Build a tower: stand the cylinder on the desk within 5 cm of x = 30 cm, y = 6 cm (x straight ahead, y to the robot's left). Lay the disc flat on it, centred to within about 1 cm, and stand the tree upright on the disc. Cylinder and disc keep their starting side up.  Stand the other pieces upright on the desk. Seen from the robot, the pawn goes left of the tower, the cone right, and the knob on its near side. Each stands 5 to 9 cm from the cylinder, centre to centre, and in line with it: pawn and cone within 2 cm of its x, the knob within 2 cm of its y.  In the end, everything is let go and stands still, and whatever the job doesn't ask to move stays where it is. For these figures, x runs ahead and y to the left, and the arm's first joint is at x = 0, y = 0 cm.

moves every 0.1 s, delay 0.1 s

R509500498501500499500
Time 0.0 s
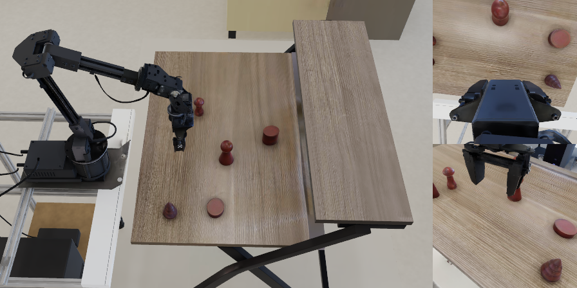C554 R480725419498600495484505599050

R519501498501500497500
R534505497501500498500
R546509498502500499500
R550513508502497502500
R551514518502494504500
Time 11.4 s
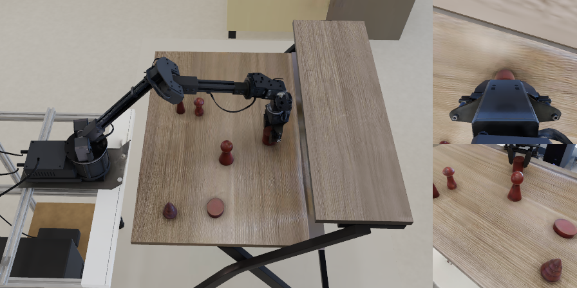C554 R536746440499600498474502597035

R471482514500514499490
R462486518500520497490
R454487512501524497490
R448487505501527499490
R449487488501529500490
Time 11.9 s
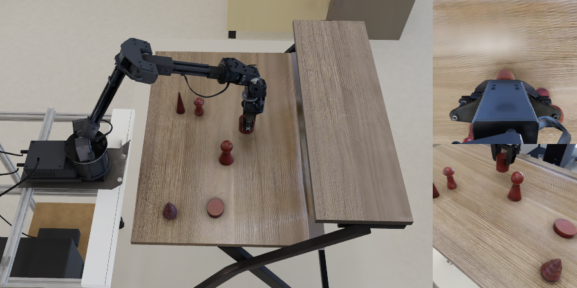C554 R516739443498600498514502599035

R454486476501529498490
R462490475501525498490
R470492475501521499490
R481508483501514500490
R489522490501509500490
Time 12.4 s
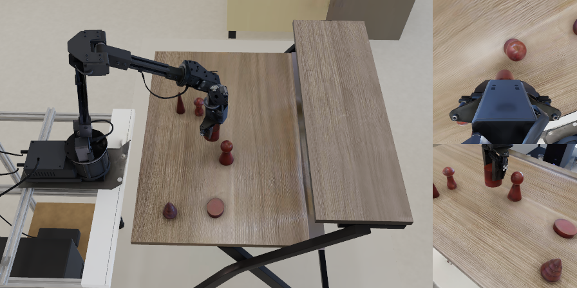C554 R498736434498600499546502589035

R493528495500504501490
R497528498500500501490
R499522499
R498516499
R500507502
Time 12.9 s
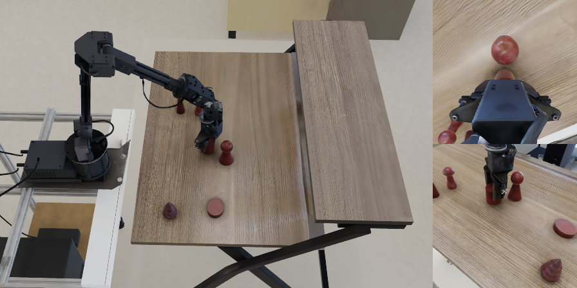C554 R496747432498600499550501587035

R501500503500500500490
R501499502
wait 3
R500501501
hold
R499500501500500501517
R497500500500500502517
R501487498499501500514
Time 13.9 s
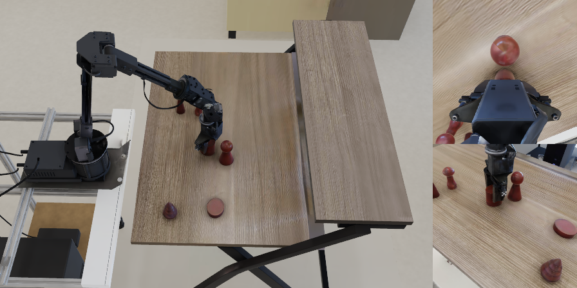C554 R496747432498600499550502587042

R505475496499503498500
R498469487500509498500
R487469478499515500500
R487481462500529499500
R490494452501539496500
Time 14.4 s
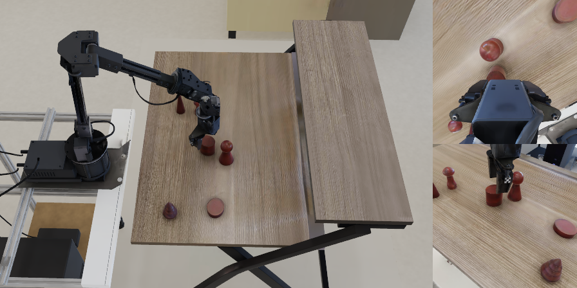C554 R494735424498600500567501574049

R500504443501543497500
R509510441500543498500
R516513444500542499500
R521514447500541499500
R518512459500532501500
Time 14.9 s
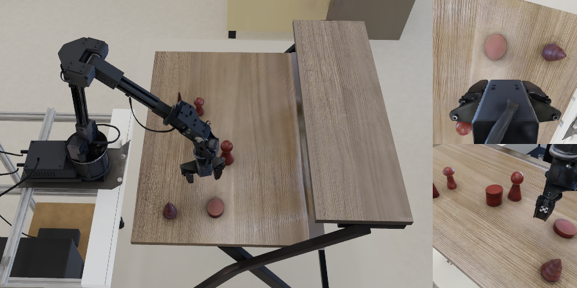C554 R496738398499600500599501515049

R514510471502523503500
R508516485501513502500
R501524493500507501500
R501515499500502500500
R501502501500499500500
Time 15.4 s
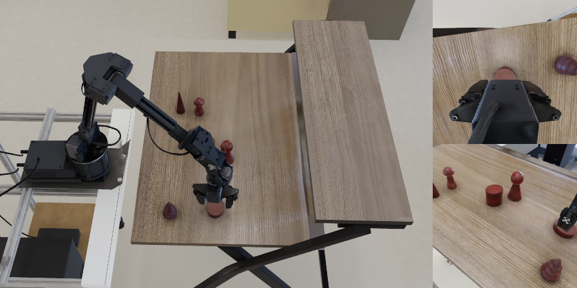C554 R502746387499600500599501487049

hold
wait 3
R500508501
R498515501501500500500
R497519501
R497521502
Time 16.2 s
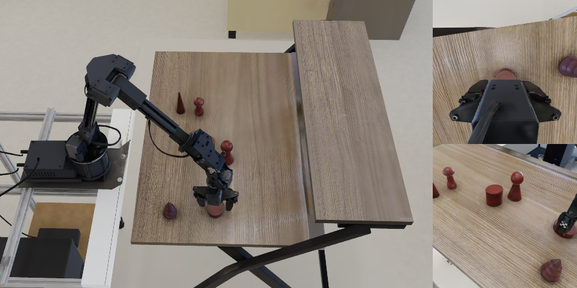C554 R502748387500600500599501487049

R500511501
R501501499500500501500
R501498500
hold
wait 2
R501500499499500500460
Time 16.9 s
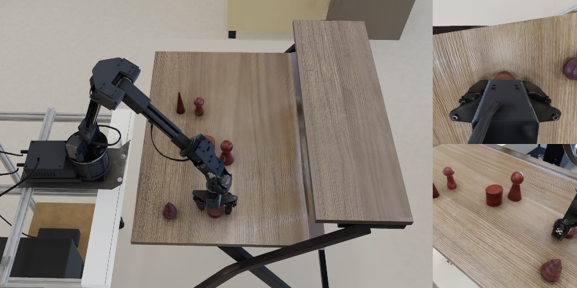C554 R502752388499600501599501486049

R501500500499499500460
R500498500500500500461
R499496500501500500462
R498488503500497501462
R498481506499494501490
